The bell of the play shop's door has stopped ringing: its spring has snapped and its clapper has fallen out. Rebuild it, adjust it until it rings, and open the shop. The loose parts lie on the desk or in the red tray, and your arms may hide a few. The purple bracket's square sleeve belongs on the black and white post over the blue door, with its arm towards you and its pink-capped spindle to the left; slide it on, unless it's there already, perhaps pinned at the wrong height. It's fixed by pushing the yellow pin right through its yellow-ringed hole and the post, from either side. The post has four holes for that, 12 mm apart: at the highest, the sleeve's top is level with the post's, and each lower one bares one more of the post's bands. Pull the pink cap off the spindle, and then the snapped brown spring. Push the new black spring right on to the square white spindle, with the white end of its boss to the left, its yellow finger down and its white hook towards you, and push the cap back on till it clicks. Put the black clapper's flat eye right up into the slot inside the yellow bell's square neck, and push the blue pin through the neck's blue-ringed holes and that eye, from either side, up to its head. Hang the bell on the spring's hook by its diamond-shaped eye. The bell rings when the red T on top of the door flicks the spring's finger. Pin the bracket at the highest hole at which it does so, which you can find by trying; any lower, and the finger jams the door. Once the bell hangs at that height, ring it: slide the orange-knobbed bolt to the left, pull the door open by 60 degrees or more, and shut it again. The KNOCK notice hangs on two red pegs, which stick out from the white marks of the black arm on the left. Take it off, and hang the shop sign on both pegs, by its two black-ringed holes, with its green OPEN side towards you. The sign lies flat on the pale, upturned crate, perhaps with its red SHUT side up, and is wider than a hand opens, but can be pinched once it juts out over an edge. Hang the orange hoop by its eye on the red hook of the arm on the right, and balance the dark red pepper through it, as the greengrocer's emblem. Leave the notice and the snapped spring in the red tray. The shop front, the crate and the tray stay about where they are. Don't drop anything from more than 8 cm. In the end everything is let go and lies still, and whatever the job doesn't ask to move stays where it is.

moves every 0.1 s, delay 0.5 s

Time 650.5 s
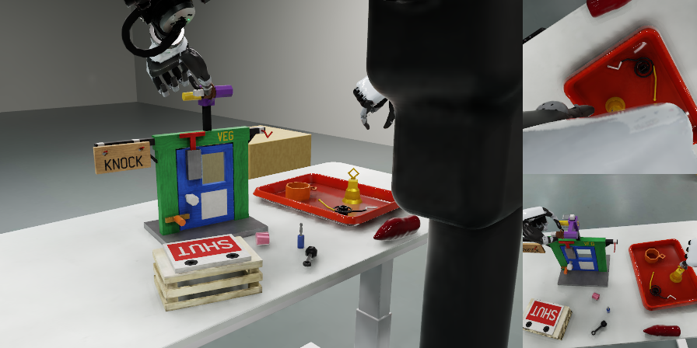C515 R566545530501600501401501483035e651463510 L471518485560568541446496584037e466464379

L500501500500500500484
L500501500500500500484
L500501500500500500484
hold
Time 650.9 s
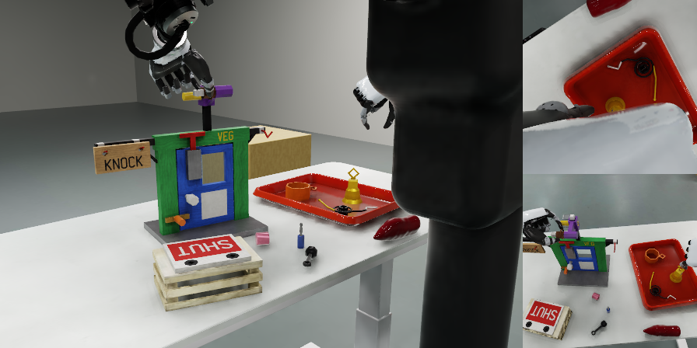C515 R566545530501600501401501483035e651463510 L472519485560568541447496585028e466465379

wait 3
L492501495
L483502490
L473503484500498499490
L469504480499498498490
L476508480498493491490
L485512481498489485490
L496516483498488481490
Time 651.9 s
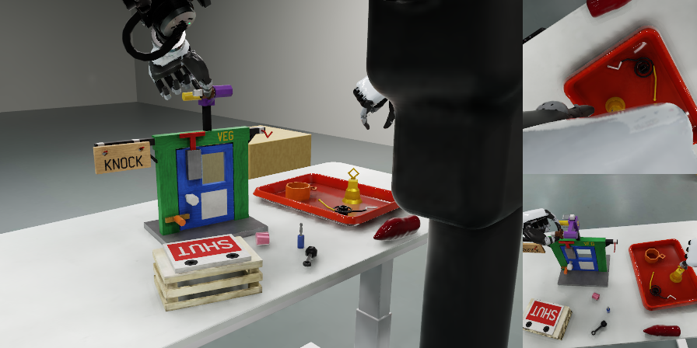C515 R566545530501600501401501483035e651463510 L471520485561568540448496585020e466465378

L500517484498486479490
L507520484497485475490
L512522485497485473490
L516525487496485472490
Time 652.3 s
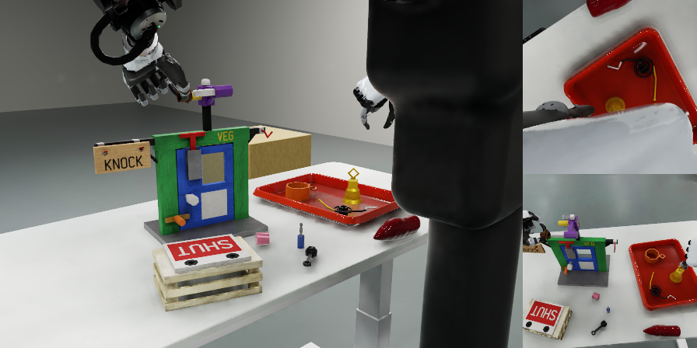C515 R566545530501600501401501483035e651463510 L462521478564563544442502582020e467465374

L520526489495486471490
L524526491494486470490
L527526494494486470490
L529525495493486470490
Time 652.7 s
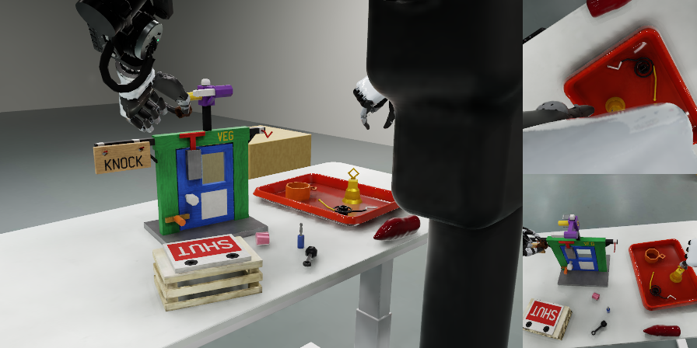C515 R566545530501600501401501483035e651463510 L462529472572541556432525568020e467468370

L531525496492486470490
L532524497492487471490
L533523498492487471490
L533522498491487471490
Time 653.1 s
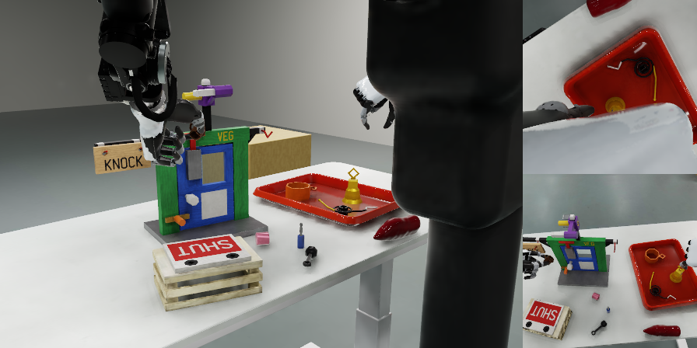C515 R566545530501600501401501483035e651463510 L470539468569514571436558551020e467473369

L534522497490487471490
L534521497489487471490
L534520497489487471490
L533518497488487471490
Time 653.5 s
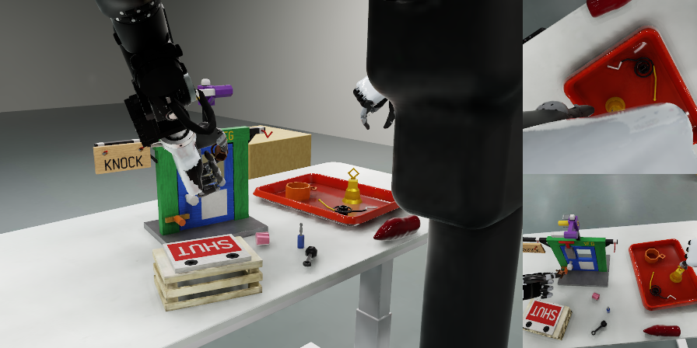C515 R566545530501600501401501483035e651463510 L481549466554495584459586531020e467479371

L533517496488488471490
L533515497488488472490
L532516497487487472490
L531515496486487472490
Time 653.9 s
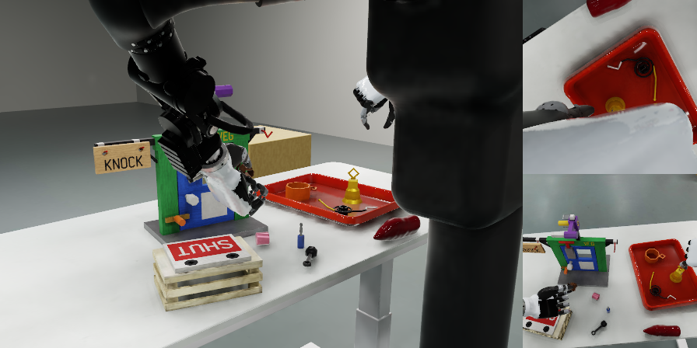C515 R566545530501600501401501483035e651463510 L493558465532490594494599513020e467486373

L531515496486487472490e510524498
L530515497486486473490e511525498
L531518494485486472490
L528516496486487473490
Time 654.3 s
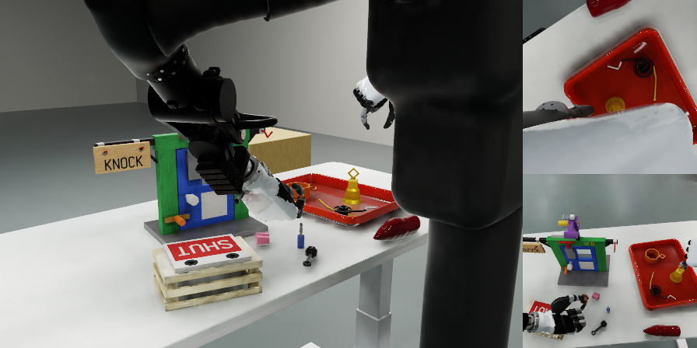C515 R566545530501600501401501483035e651463510 L506565464510499600534594498020e469494374

L526516498486486473490
L524517499486485473490
L524518500485486474490
L522519500485486475490
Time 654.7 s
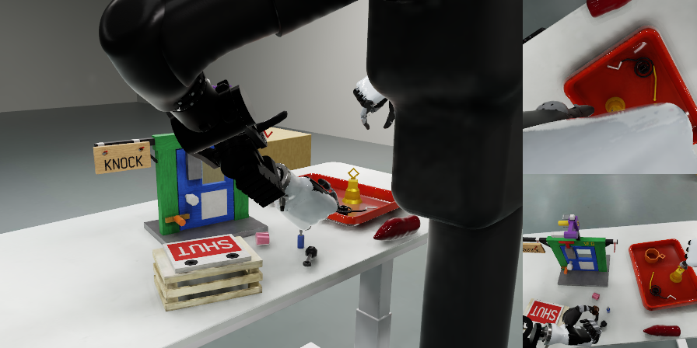C515 R566545530501600501401501483035e651463510 L518571462492519598569572492020e472502374

L520519501485485476490
L517518501488487479490
L514516501490489483490
L509515501493492488490
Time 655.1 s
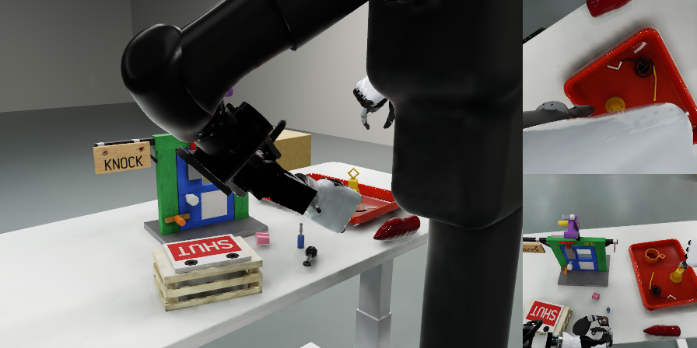C515 R566545530501600501401501483035e651463510 L528577461484544589592538498020e477511375

L507515501496495492490
L504516501498496496490
L503516501499498498490
L502516500
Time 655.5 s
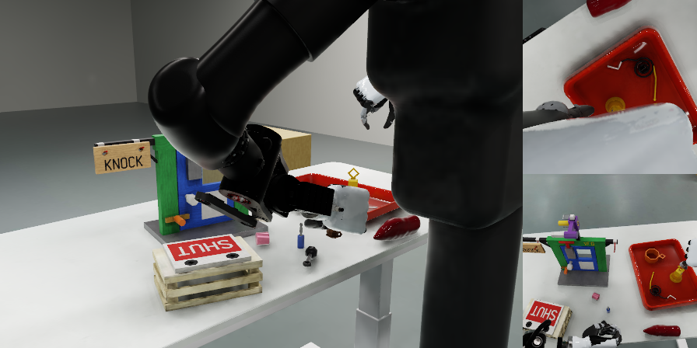C515 R566545530501600501401501483035e651463510 L535584462486564575599508512020e483518376

L501515500
L501509500
L501503501
hold
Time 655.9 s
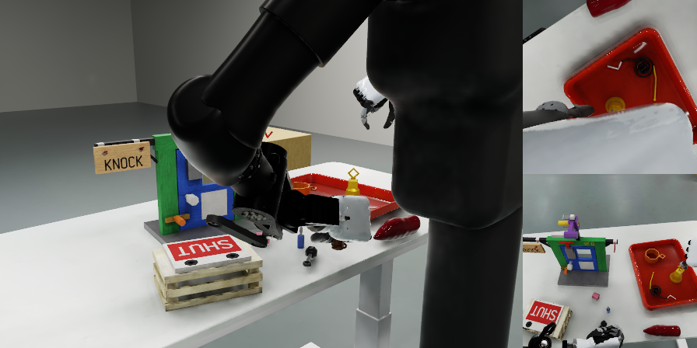C515 R566545530501600501401501483035e651463510 L537590462487570570598499519020e487522377

hold
hold
L500500500499500500523
L500500500499500500523
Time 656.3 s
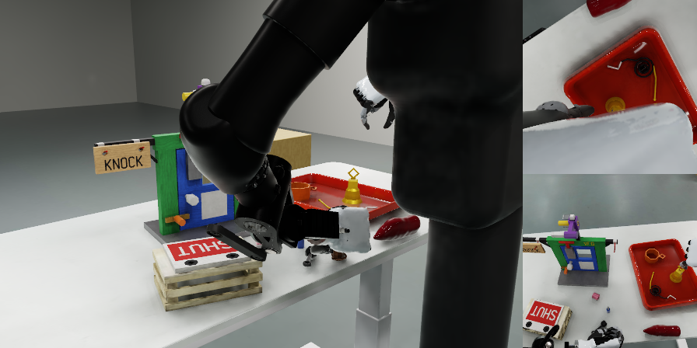C515 R566545530501600501401501483035e651463510 L537594462487570570598498519020e489524379

L500500499500500500515
L500499500501500500505
hold
hold
hold
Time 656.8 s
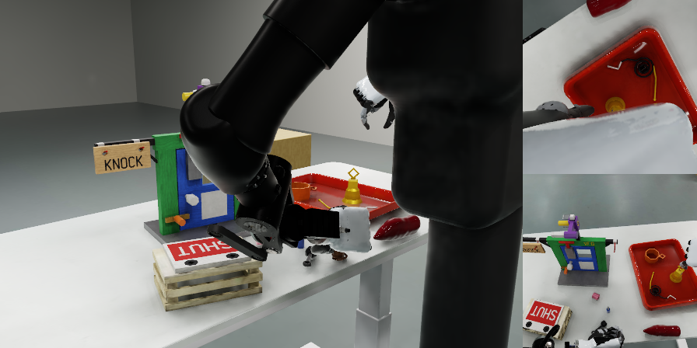C515 R566545530501600501401501483035e651463510 L538595462487570570598499519026e489525379

hold
hold
hold
hold
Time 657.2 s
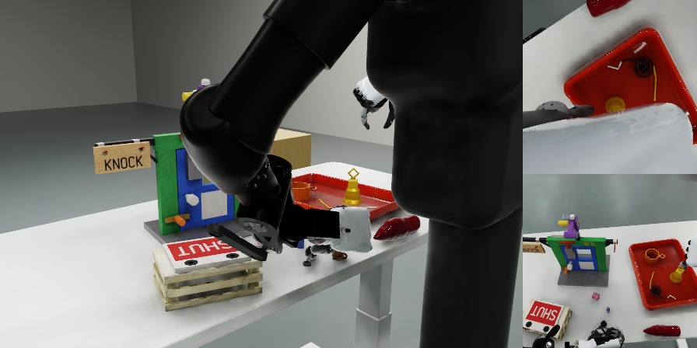C515 R566545530501600501401501483035e651463510 L538594462487570570598498519034e489524378

R499501500496504501500 L501493494
R497503499492508502500 L502486487
R496505501490512503500 L501479492504505504500
R495506501488514504500 L499477500508509509500
R495508501484518505500 L495475513513514515500
R494509500480521506500 L494475519516517519500
R494511500479523506500 L493474522518518521500
R493511501479524506500 L494474520518518521500
R494511500478523506500 L493474519519518521500
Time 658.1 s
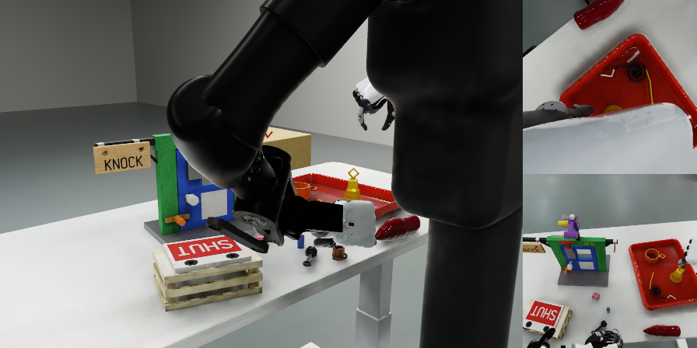C515 R565546530496599489400496497035e650464510 L539589459488567573599502515034e486522376

R494511499478523506500 L493474517519519521500
R495511499478524505505 L493475515519518522500
R495511499477523505505 L493474514519518522500
R495510499477523506505 L494474512519519521500
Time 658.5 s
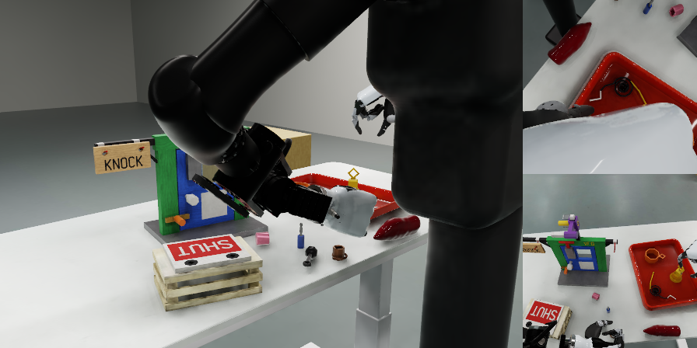C515 R562549530480591464405491531035e649467512 L536580465492546588596528494034e481516380

R495510498477523505505 L494474512519519521500
R495511497477523504505 L493475510518519522500
R495510498477522505500 L493475509518519522500
R495510497477522505505 L492474509518520521500
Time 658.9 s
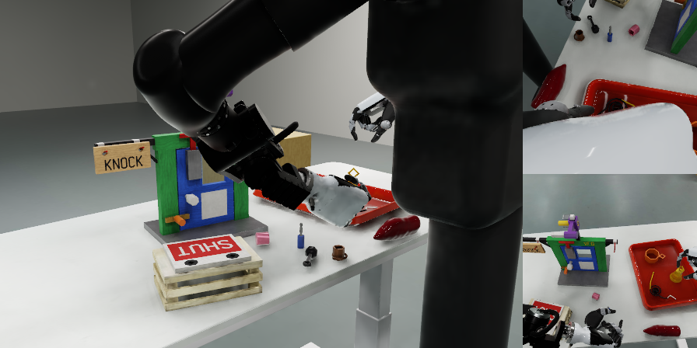C515 R560553531456573448423499563036e648471513 L533572471507521598578559482034e476510386

R495510497477522504500 L493473509518521521500
R495509496476522504505 L492473508517521522500
R495509495475522504500 L492472507517521522500
R495509495475521504505 L491471507517521521500
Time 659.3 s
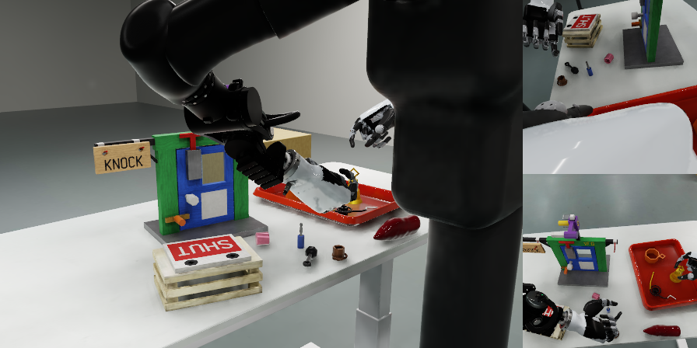C515 R558557530432550446448519583039e647475514 L531563474531501595550585482034e472501391

R495509495475521503500 L491471506516521521500
R495508495475521503505 L491470505515521522505e500456514
R495507494475520503500e503514497 L491469505515522522505e502453514
R496508494475520503505e503514496 L490463509517523523500
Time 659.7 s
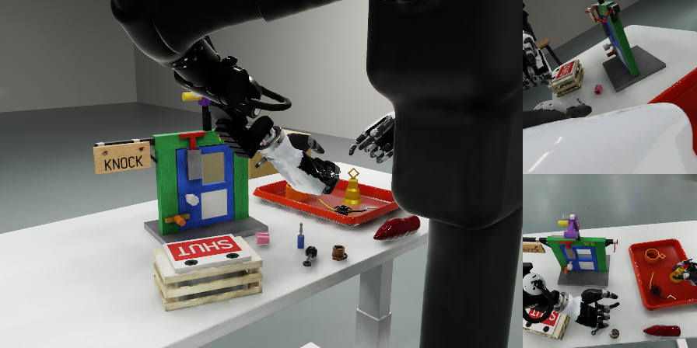C515 R556561529413527459475547585042e646479514 L527554477559494580517598495034e469490396

R497509495474520503500 L490465507515522523500
R496508494474520503505 L490466506514521524500
R496507496474520503500 L490466506514521524500e513454505
R496507494474519503500 L490465506514520524500e516452504
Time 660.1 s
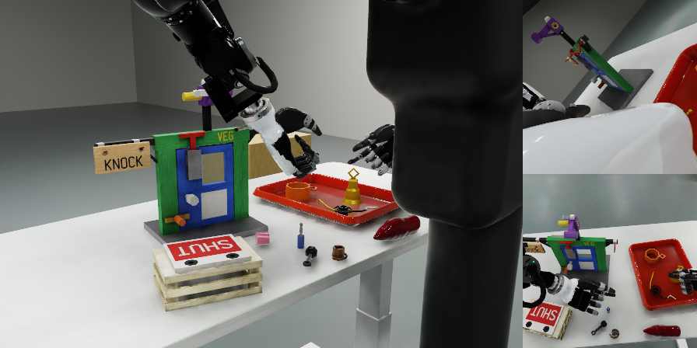C515 R554564528402511482496574567045e646484514 L524544478582501557489598515035e468477400

R496507495474519503500 L491460509515521526500
R497507496473519503505 L489463508514521526500
R498507497473519503505 L487466508513520525500
R499507497473518503505 L485467510513519525500e520465496
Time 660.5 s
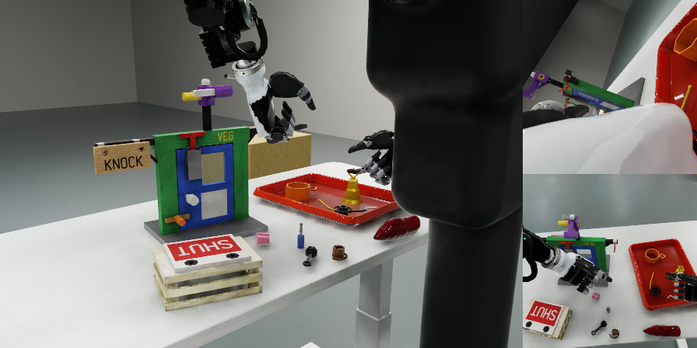C515 R553567526401505510508594533048e647489513 L519531481593521531467585540036e470462403

R499508496473518503500 L482468511513518525500e522465496
R499508497473518503505 L486468512512517523500
R499508496473518504505 L488474511510515520500
R499509497473518504505 L491483507507511515500
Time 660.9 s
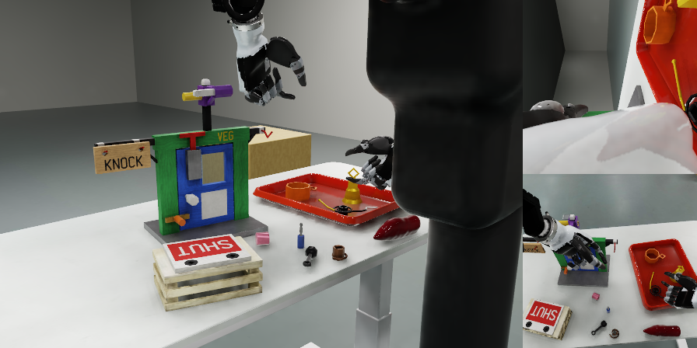C515 R551569524407510536507599491050e647493512 L515517483586550511456561566036e476446403

R500511496473518503500 L494487505504507510500
R501511496473518503505 L498493503502504505500e509490500
R501512495472518504500 L500497502e509491501
R502513496473518504500 L503497502
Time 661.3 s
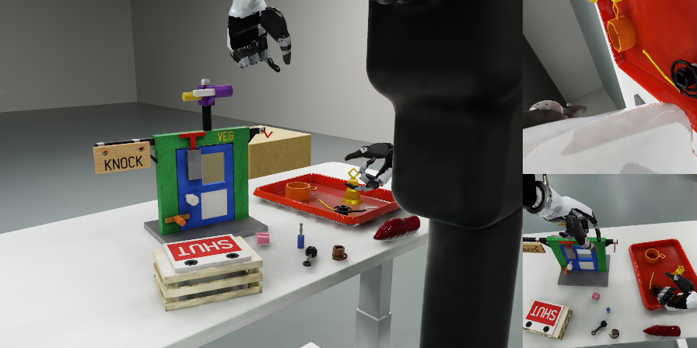C515 R550571522419524553494588452053e647496510 L508505487566575502459534585036e482436401

R503514495473518504500 L502498501
R503515495473518504500
R503516495473519504500
R503515495477516504500
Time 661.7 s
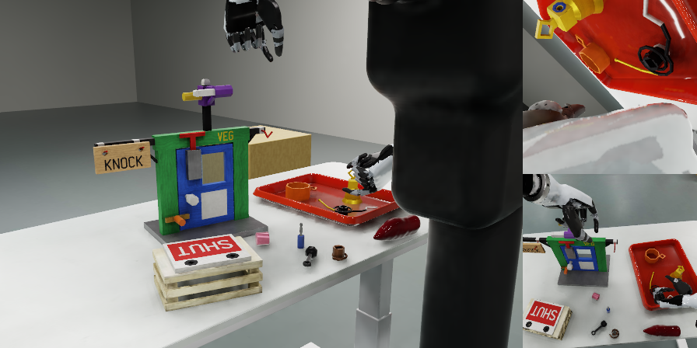C515 R550574521433543560473562426057e647500509 L506502488557582500463525590036e484433400

R503513495480513503500
R503510497484511502500 Le505495501
R502508497488509502500e503513488 Le506495501
R502505498494505501500e503510490 L502498501
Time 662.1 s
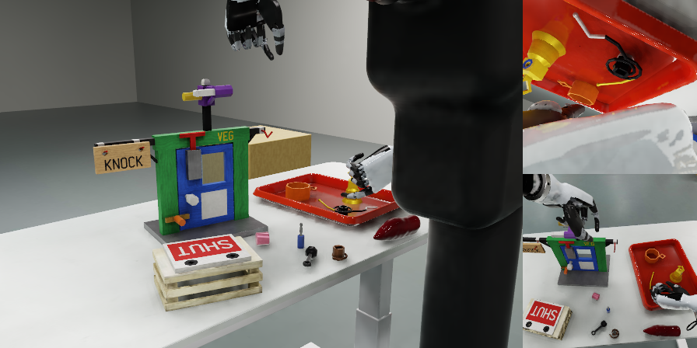C515 R551579519446563555449527419057e647505506 L506501488557582500464525590036e485432400

R502504497
hold
hold
hold
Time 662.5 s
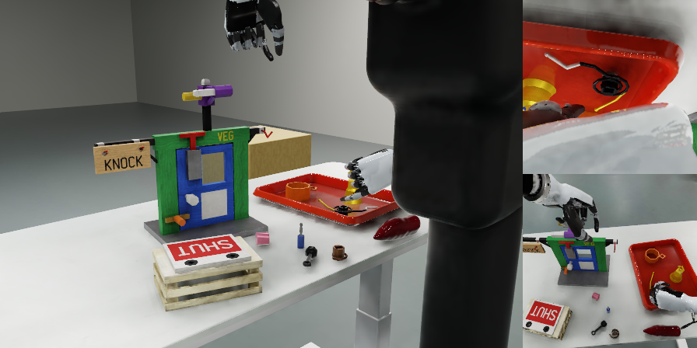C515 R551583519452574546433503425057e647510503 L506501488556583500464525590036e486431400

hold
hold
R497507502
R495514504500501500500
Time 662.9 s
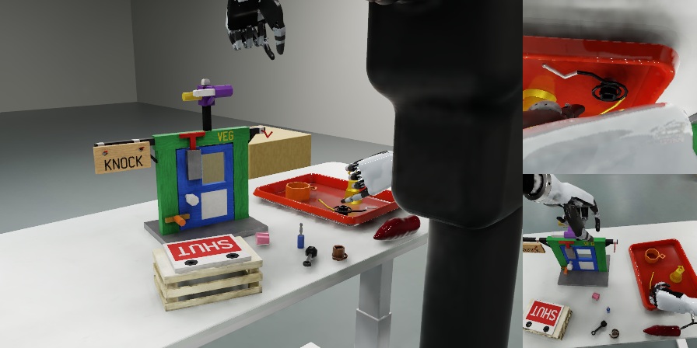C515 R552584518453576545431500427057e648512501 L507501489556583500464524590036e487431401

R492515506
R490514506
R490512507
R491511507e487513495
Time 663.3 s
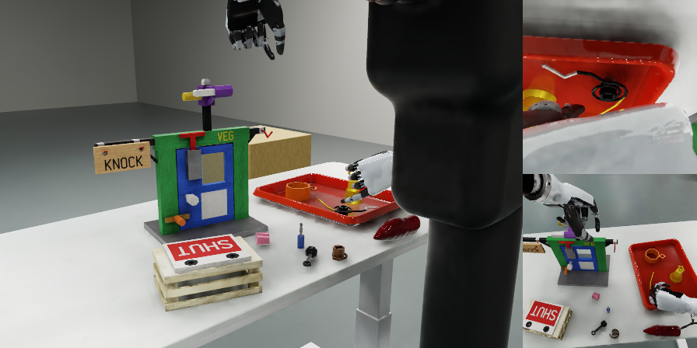C515 R552585518453576545431501428057e648512501 L507501489556583500464524590036e487431401

R494506504500500501460e493509495
R498503501499501500460
R501501499499500500460
R501501500500500500460
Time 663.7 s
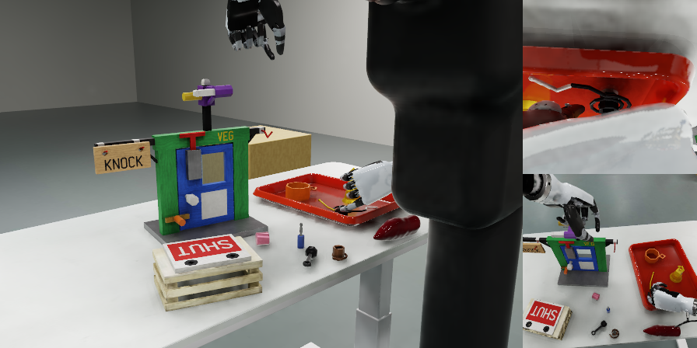C515 R549591520454576546430501428057e643516500 L507501489556583500464524590036e487431401

R501501500500500500460
hold
hold
hold
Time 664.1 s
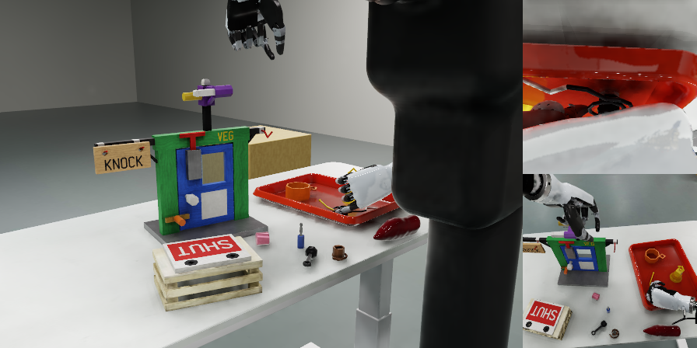C515 R547593522453576545430500428046e640519499 L507501489556583500464524590036e487431401

hold
R501491500
R501481500
R498474500506493499490
R497473500512487499490
R493474499518481498490
R492477496522477497490
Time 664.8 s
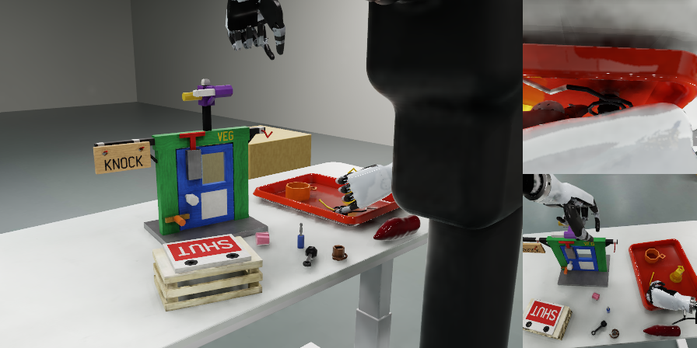C515 R547593522453576545430500428046e641519499 L507501489556583500464524590036e487431401

R489479494523475497490
R488481492522475497490
R488482490522475497490
R488484488523475498490e487478518
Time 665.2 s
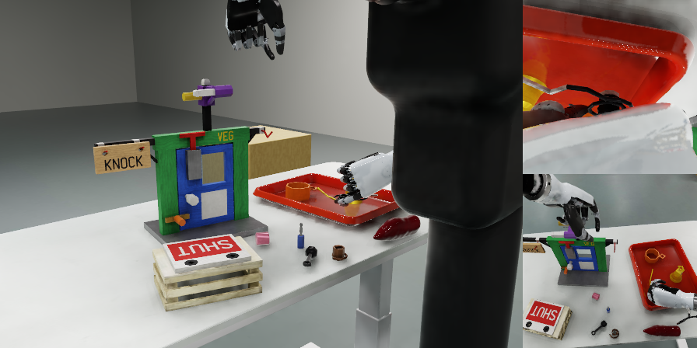C515 R547584520449572547440510421046e644514502 L507501489556583500464524590036e487431401

R488486487523474499490e484477518
R488486487523474499490
R489487486522474499490
R490489484521474500490
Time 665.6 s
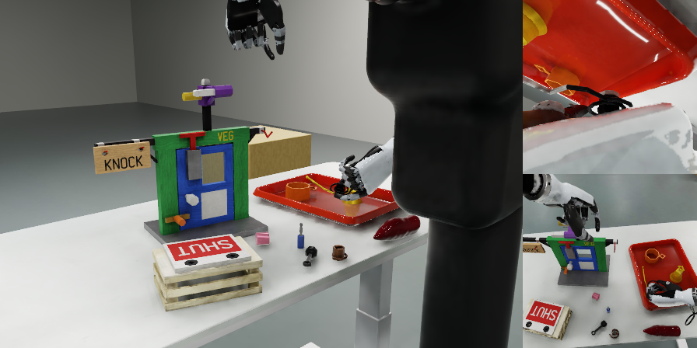C515 R544579516436560548472540413046e641508508 L507501489556583500464524590036e487431401

R490489483521473501490e481480513
R491490482520473500490e479477513
R491488484521472501490
R492489482520472502490
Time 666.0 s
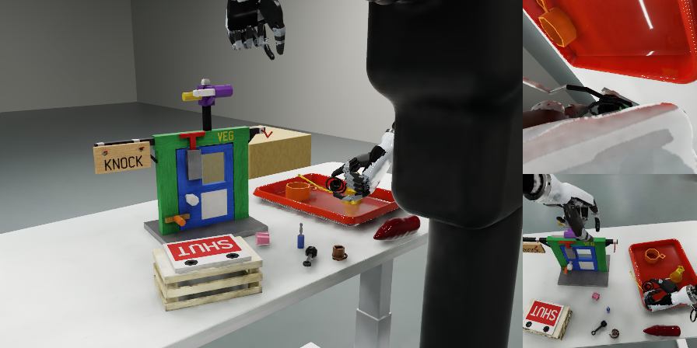C515 R542576510421548539505568427046e636501513 L507501489556583500464524590036e487431401

R495490482519472502490
R495490482519471502490e479477507
R496489483518471502490e477474506
R496488484518471502490 Le504497500
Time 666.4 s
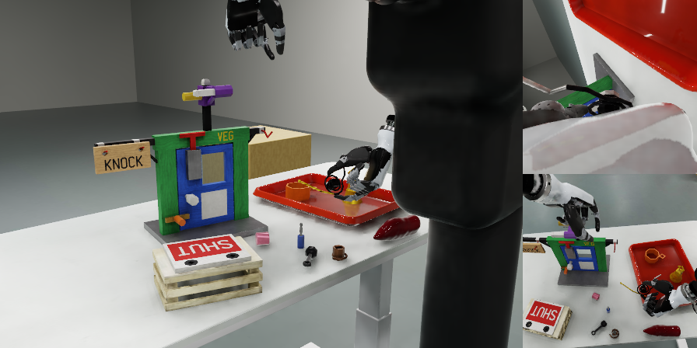C515 R540574505410540519529586458046e630494518 L507501489556583500464524590036e487431401

R497489485518471502490 L505506501500502499500e502499504
R498490484518470502490 L510511503501505498500
R499490484517470502490 L519527504500509496500
R500490484517471502490 L527539504500512495500
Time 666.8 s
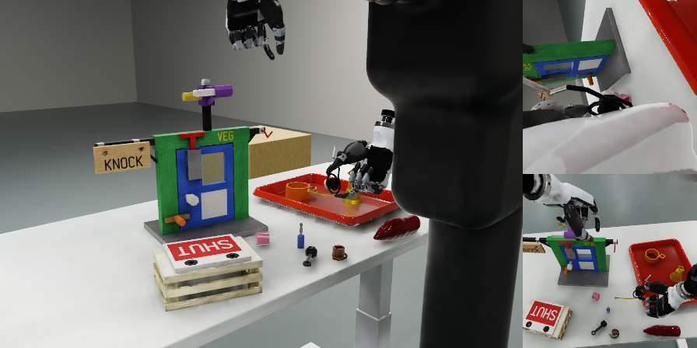C515 R540572498407537492537593497046e623487520 L507501489556583500464524590036e487431401

R500491486515474502490e477475497 L530551501501512493500
R499492488512477502490e477476495 L529557497501511492500
R498493492510483502490 L523563492501507491500
R499495494507489501490 L517565490502504491500
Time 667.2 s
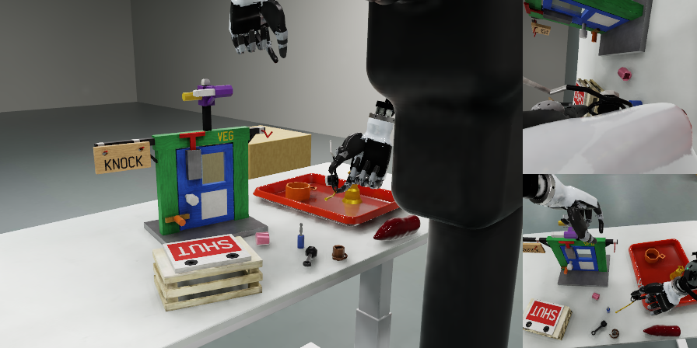C515 R540569494416541464528589536046e615478521 L509504490558582499469523592036e487432403

R500497496503494500490 L513566487503501490500
R500498498 L512564488504499490500e483558509
R499498498 L512555491503499489500e487557506
R499498499 L513547494502500488500
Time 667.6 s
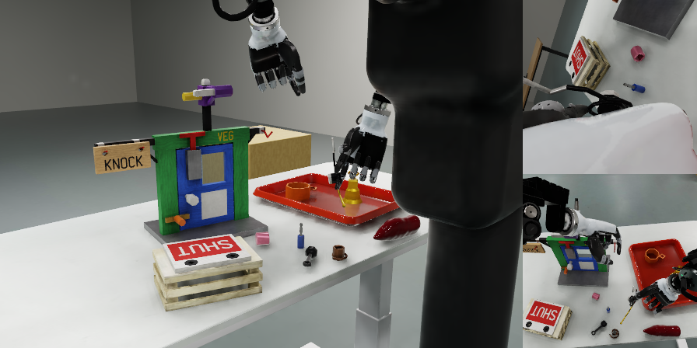C515 R540566490430548447509580560046e607470520 L520522492564577493486520597036e483442412

L511534497502501491500
Re495494498 L510524497501501494500
Re495494498 L506512498
L503505498
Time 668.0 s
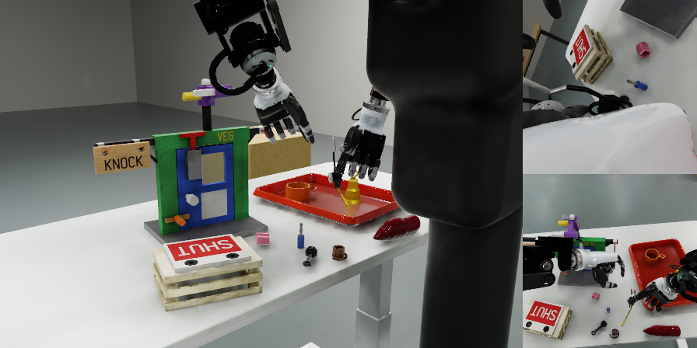C515 R540566489434550444505577564046e605468519 L524545490573569498490514598036e477461418

L501501499
hold
hold
hold
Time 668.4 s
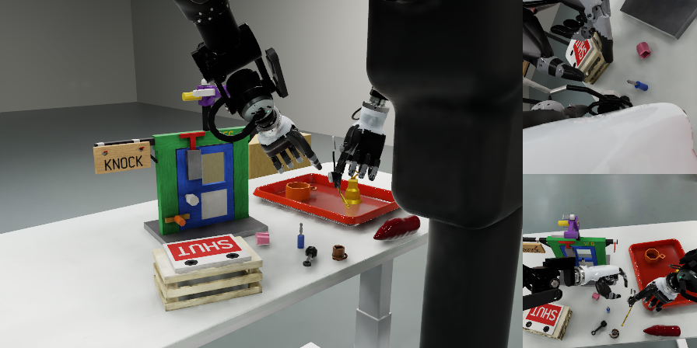C515 R540565489434550444505577564046e605467519 L528557489580560500492512599037e476475419

hold
hold
L505505499
L510509499
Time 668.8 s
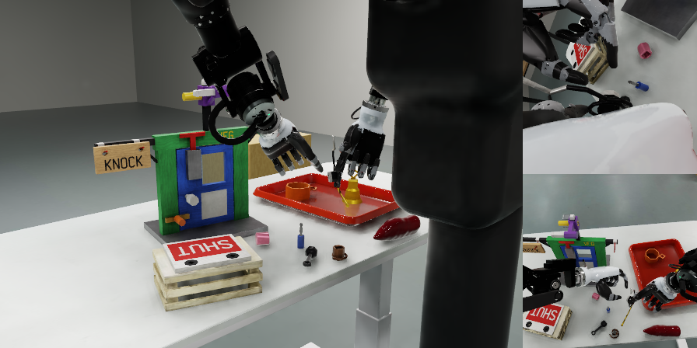C515 R540565489435550444504577564045e604467519 L528557489580560499492512599037e476476419

L513511499
L513511499
L512510499
L512509499
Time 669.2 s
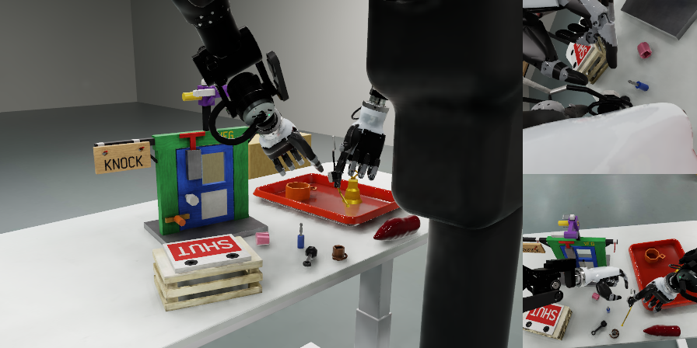C515 R540565489435550444504577564045e604467519 L528558489580560499492512599037e477476419

L507506499500500500460
L503503499500501500460
L499501500500500501484
L499500500500500501484
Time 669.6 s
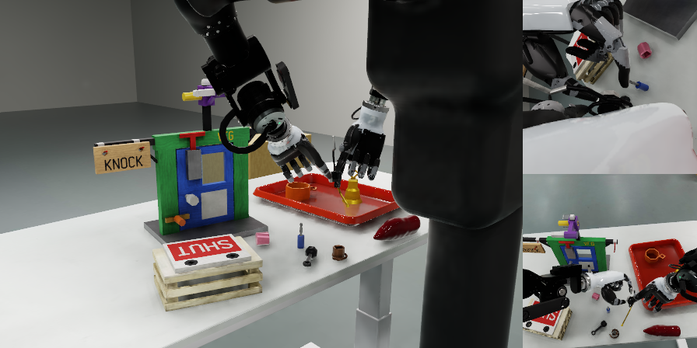C515 R540565489435550444504577564045e604467519 L533561489580560499492512599037e478479422

L499500500500500500484
L499501500
hold
hold
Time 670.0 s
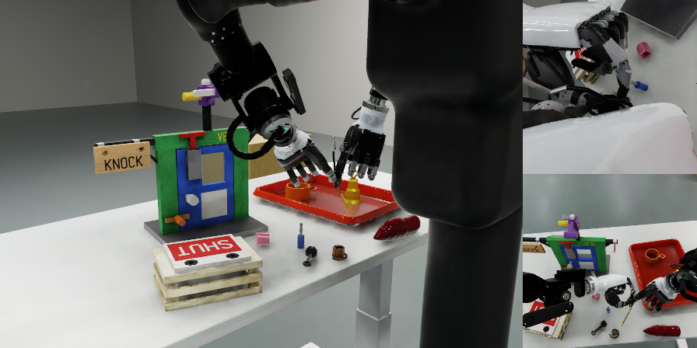C515 R540565489434550444504577564045e604467519 L536563489580560499493511599020e479481423

hold
R500500500500500500518
R500500500500500500518
R500500500500500500516
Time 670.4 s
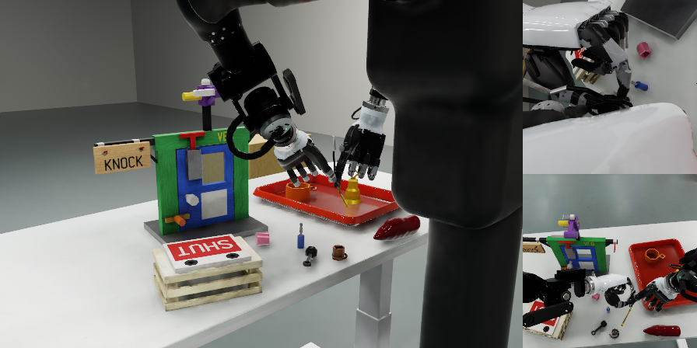C515 R540565489435550444504577564045e604467519 L536563489580560499493511599020e479481423

R500501501500500500505
hold
R500501502
hold
hold
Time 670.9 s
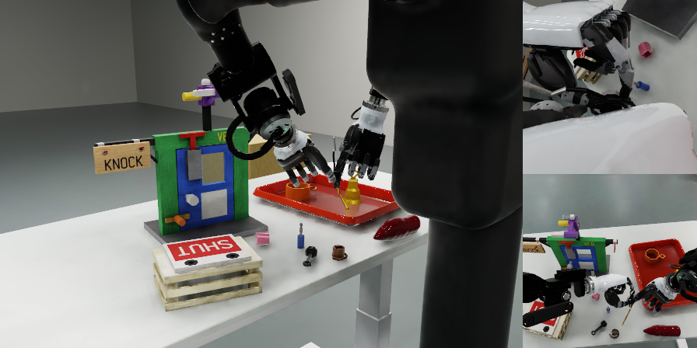C515 R540565489435550443504577564052e604467519 L535563489580560499493511599020e479481423

hold
hold
hold
R506496505
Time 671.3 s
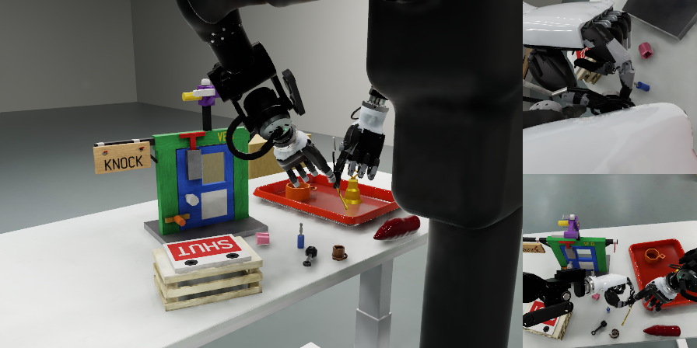C515 R540565489435550443504577564054e604467519 L535563489580560499493511599020e479481423

R512491510
R519488517501500503500
R523488520501500505500
R524493518501499511500
R521498514501497517500
R526500503501494517500
R528497496503491516500
